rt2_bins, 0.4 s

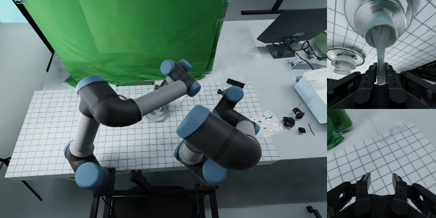R 456 -470 170, 50 -25 -83, -45 -89 0, 42. L 437 -17 160, -34 61 -72, -86 -52 -4, 15. Camera -118 -45 1088, 47 -2 -88, -3 -100 1

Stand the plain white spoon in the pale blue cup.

0 128 128 128 128 128 128 130 128 129 118 128 128 128 246
